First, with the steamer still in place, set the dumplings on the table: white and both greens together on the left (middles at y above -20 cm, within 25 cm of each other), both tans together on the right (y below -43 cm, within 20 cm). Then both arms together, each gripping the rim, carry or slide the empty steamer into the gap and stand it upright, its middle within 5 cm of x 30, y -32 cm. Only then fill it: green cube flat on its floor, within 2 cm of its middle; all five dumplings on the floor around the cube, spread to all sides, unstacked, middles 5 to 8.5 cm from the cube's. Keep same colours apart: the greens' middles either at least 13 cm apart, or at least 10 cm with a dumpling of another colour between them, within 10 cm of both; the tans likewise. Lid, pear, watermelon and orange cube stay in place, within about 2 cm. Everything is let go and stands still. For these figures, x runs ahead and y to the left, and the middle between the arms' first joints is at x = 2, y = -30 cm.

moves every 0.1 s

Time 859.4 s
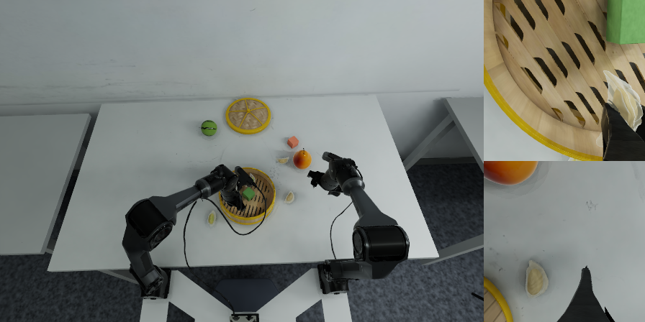C559 R568726356500598518588509453053 L485736346507600506565500424016

L503514497
L503514497
L502514497499502500500
L502514497
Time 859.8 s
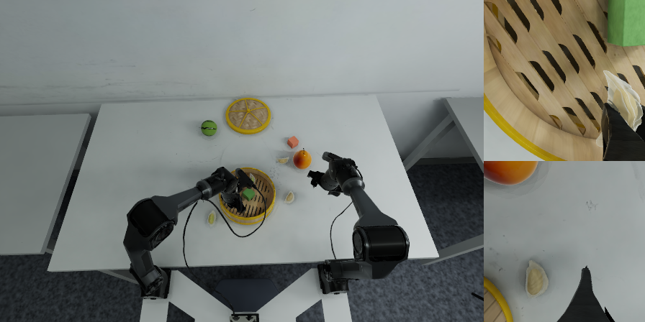C559 R568726356500598518588509453053 L485739346507600506564500423016

L502513497
L502510497
L502507498
L502505498
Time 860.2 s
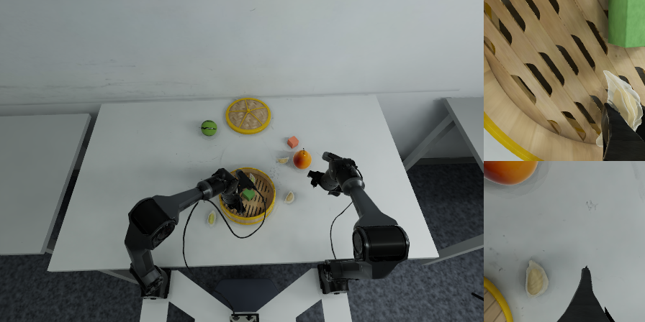C559 R568726356500598518588509453053 L486740346507600506563500423016

L502505498
L502505498
L502505498
L501504498
L501503498
hold
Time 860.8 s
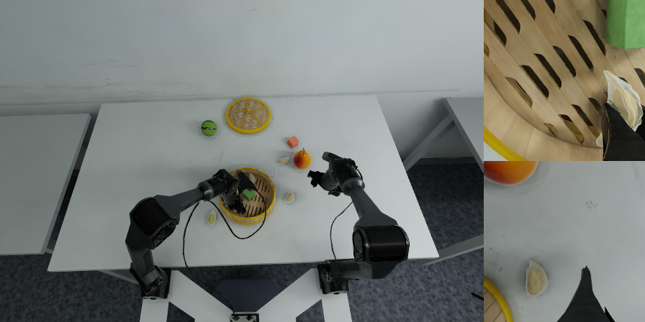C559 R568726356500598518588509453053 L486741345507600505563500422016

hold
hold
hold
L500500500500500500539
L500500500500501500539
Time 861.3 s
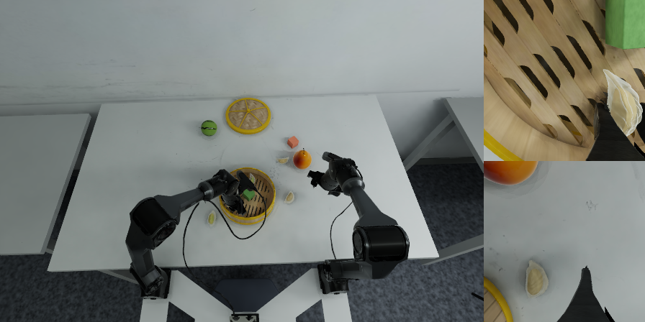C559 R568726356500598518588509453053 L486741345507600505563500422037

L500499500500500500526
L500499500500500500507
L499485500500498500500
L498470499500495501500
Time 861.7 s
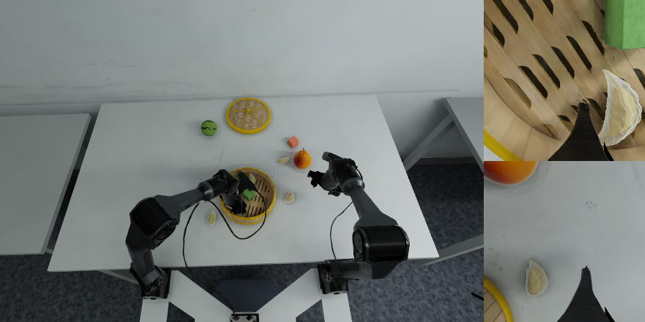C559 R568726356500598518588509453053 L486740345507600505563500422053

L492460496498488501500
L485456493498481501500
L474466488498477501500
L465475485498474502500
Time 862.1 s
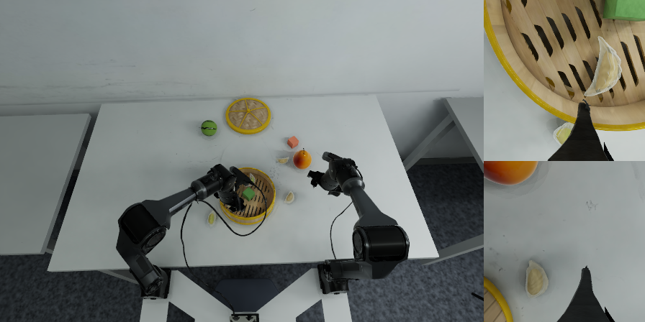C559 R568726356500598518588509453053 L482729341506600503576498436053

L459487483497474502500
L457495481497474503500
L469498487498482503500
L474504490499484502500
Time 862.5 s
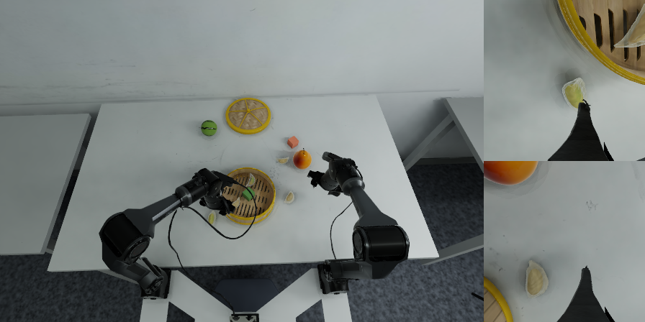C559 R568726356500598518588509453053 L471728335503600501590497456053

L476507492499485502500
L476509492499484502500
L484505496501489501500
L490506500501490501500
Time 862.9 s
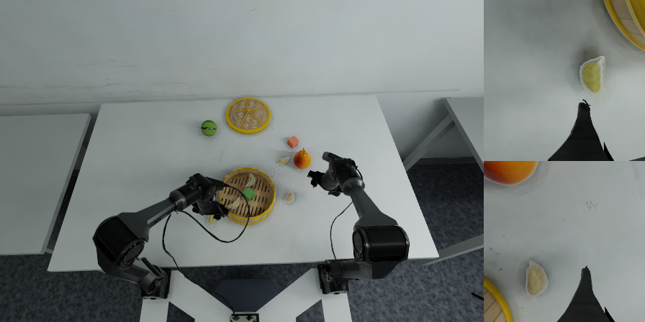C559 R568726356500598518588509453053 L465731332501600498595499470053

L493508502501491501500
L494509502501491501500
L494509502501493501500
L494509502501494501500
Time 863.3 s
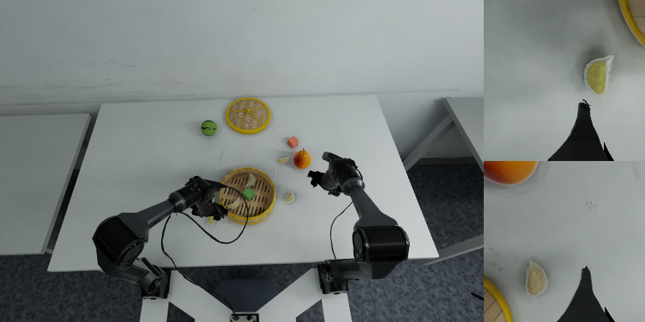C559 R568726356500598518588509453053 L464734331501600499597499477053

L494509502501494502500
L494510502500494502500
L494509502500494502500
L495506502500496502500
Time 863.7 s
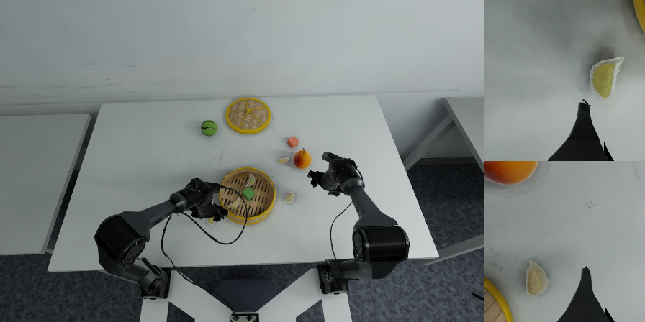C559 R568726356500598518588509453053 L464737331500600498599499483053

L496503503501497501500
L496502503
L496501503
L496500503
